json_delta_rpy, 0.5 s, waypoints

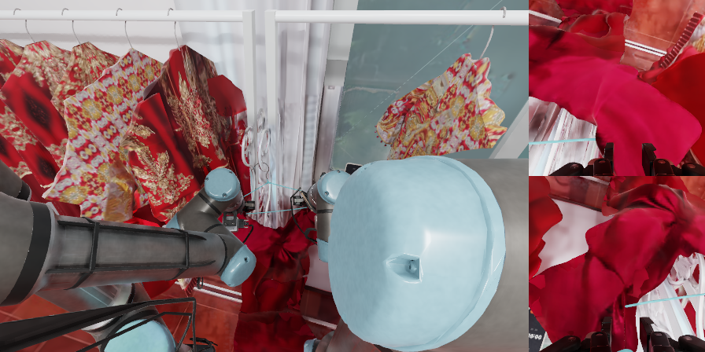R 465 -93 1234, 59 8 -80, -8 100 4, 30. L 449 157 1207, 50 8 -86, -8 100 4, 31. Camera -112 -1 1853, 75 7 -65, 6 -100 -4

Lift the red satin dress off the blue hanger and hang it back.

{"right": {"position": {"x": -13.8, "y": 0.1, "z": 36.7}, "rotation": {"roll": -0.6, "pitch": 1.4, "yaw": -0.4}, "grip": 0.67}, "left": {"position": {"x": -11.5, "y": 1.1, "z": 36.9}, "rotation": {"roll": -0.3, "pitch": 0.8, "yaw": -0.5}, "grip": 0.67}}
